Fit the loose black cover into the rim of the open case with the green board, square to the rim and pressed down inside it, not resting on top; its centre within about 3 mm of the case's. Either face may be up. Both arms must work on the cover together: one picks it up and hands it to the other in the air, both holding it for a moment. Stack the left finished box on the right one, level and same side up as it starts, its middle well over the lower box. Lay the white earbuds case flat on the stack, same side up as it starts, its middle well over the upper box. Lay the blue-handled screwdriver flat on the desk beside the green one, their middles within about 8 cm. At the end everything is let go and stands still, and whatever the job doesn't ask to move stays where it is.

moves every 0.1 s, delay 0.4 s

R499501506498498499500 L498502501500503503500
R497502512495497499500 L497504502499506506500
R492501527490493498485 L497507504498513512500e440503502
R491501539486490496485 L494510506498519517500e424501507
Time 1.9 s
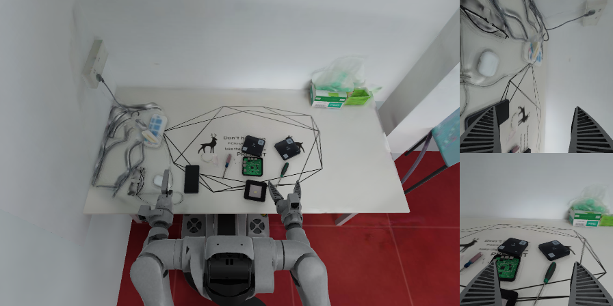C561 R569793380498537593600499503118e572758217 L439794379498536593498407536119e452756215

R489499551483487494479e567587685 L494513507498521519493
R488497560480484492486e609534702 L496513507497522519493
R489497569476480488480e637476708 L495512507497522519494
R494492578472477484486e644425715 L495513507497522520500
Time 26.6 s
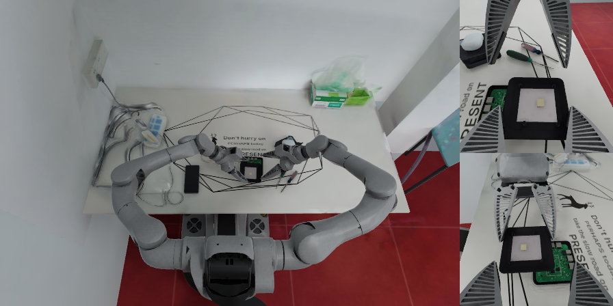C561 R546812404436577504508502600118e626711324 L530820402567574496494500400104e410728356

R498497502
R498497503
R499497503
R499498502
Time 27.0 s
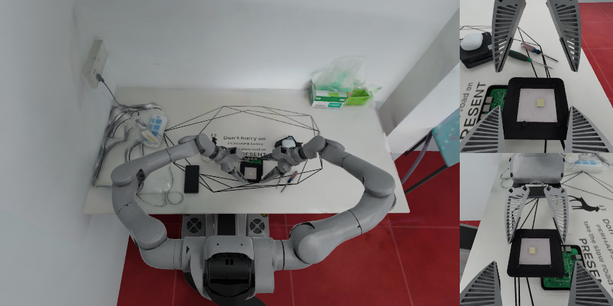C561 R544812402436577502505502600118e626711325 L530820402567574496494500400104e410728356

R499498502
hold
hold
hold
hold
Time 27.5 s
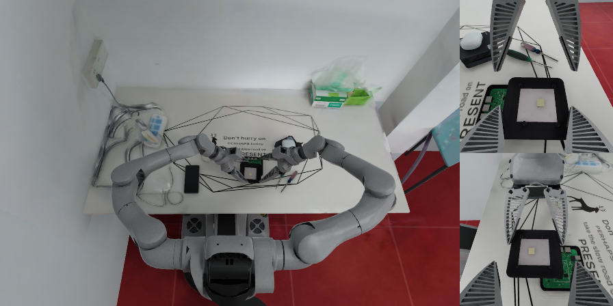C561 R544812402436577502505501600118e626711325 L530820402567574496494500400104e410728356

R495506500
R491511499500501500500
R488516496
R487517496
R488514496
R489511496
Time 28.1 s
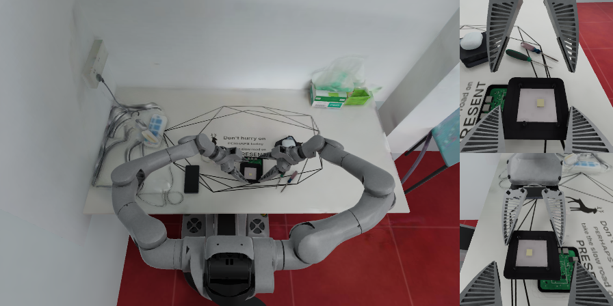C561 R542813403436577504505500600118e625711326 L530820402567574496494500400104e410728356

R491507497
R493505497
R495502498
R497501498
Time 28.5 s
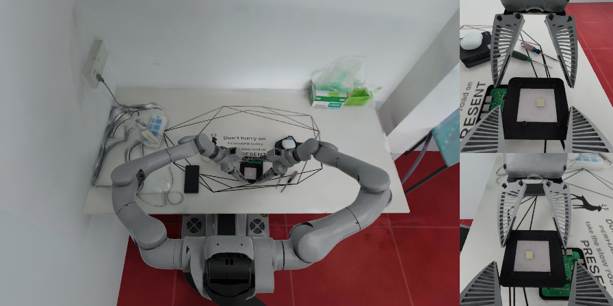C561 R539818403437577504506500600118e624712328 L530820402567574496494500400104e410728356

R498500499
R498500499
R498500499
R498500498499500502477
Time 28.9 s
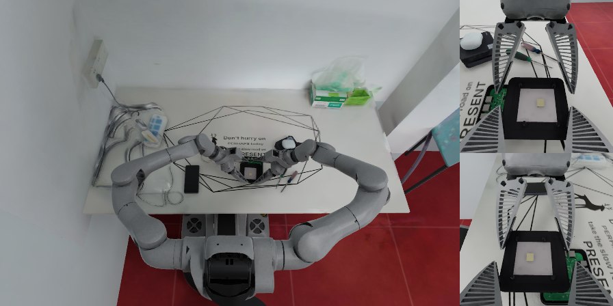C561 R538819403437577503505500600118e624713330 L530820402567574496494500400104e410728356

R499500499499500501477
R499500499499500500489
R500500500500500500493
R500500499500500500493
R500500499500500500493
